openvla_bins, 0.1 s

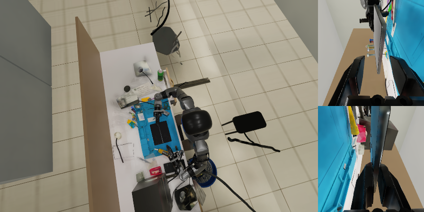R -11 138 1037, 0 96 -27, -1 -27 -96, 6. L 60 288 984, -46 -83 30, 2 33 95, 39. Camera 1121, 0 -31 -95

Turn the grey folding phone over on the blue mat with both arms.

130 129 130 140 125 129 0 132 133 119 122 129 128 123
